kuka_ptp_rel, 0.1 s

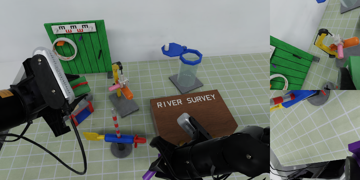R joints 53 83 -42 32 22 57, 175 4 132, 18 60 -78, -47 -65 -60, 16. L joints -12 56 -45 -39 30 89, 288 167 294, 72 -47 -52, -69 -37 -62, 33. Camera 18 34 588, 66 3 -75, -1 -100 -5

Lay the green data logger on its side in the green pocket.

R: PTP_REL {A1 -0.13, A2 1.28, A3 -0.51, A4 -0.40, A5 0.54, A6 3.96}
R: GRIP(0.0)
L: GRIP(0.0)
